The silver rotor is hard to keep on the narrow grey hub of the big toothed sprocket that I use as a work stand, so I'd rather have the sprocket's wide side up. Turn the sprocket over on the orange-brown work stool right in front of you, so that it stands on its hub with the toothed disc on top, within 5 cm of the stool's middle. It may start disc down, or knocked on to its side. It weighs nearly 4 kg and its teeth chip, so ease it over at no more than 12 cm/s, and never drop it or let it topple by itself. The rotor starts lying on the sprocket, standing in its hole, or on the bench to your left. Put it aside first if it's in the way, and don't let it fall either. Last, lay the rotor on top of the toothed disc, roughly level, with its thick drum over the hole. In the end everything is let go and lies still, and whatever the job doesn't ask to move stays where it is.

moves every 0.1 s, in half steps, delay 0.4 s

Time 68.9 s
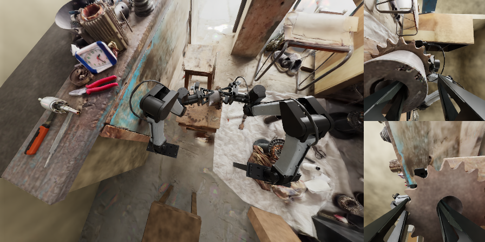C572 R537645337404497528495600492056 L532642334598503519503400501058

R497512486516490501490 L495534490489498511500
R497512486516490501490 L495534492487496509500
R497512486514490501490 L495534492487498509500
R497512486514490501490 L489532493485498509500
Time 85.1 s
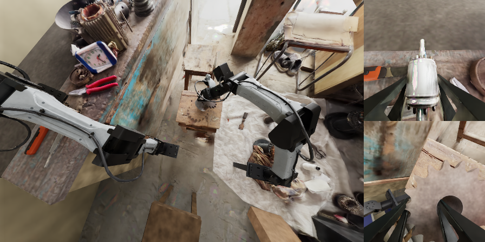C572 R513650330437577508574557537055 L364580297430568523532501595053

R481518488512490479490 L496502498
R481518490512492479490 L496502498
R483516490512492481490 L496502498
R482516494512498483490 L496502498
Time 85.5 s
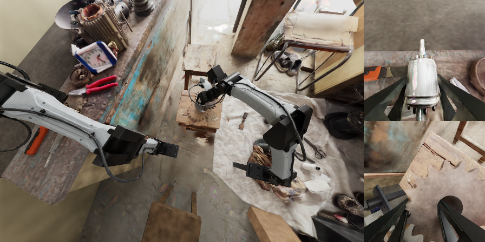C572 R510651327446584508576544548055 L364580297430568523532500595053

R482516496512504483490 L496502498
R480514500511508485490 L496502498
R480514502511510487490 L496502498
R482512504511514489490 L496502498
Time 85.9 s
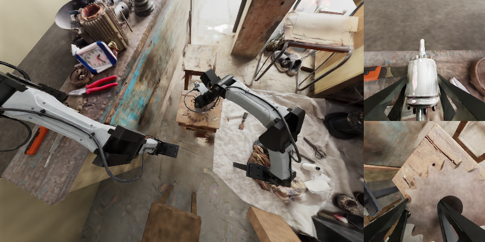C572 R509654324458590510575529559055 L364580297430568523532500595053

R481512506511516491490 L496502498
R481510508511516493490 L496502498
R481508510510516495490 L496502498
R481506510510518495490 L496502498
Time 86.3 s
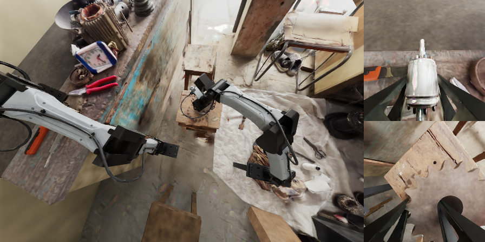C572 R507657322467593515575516564055 L364580297430568523532500595053

R481506514512518497490 L496502498
R481504514512518497490 L496502498
R479504516514518499490 L496502498
R480500518512518503490 L496502498
